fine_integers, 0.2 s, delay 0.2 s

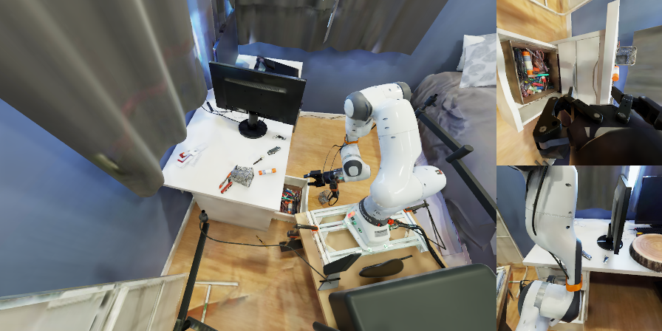R 307 147 -30, 25 85 -47, 19 43 88, 88. Camera -216 602 1046, 54 -10 -84, -18 -98 0
30674,14729,-3048,4425,25564,15481,8840

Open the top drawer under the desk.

32901,18939,-8406,4501,23674,16783,8840
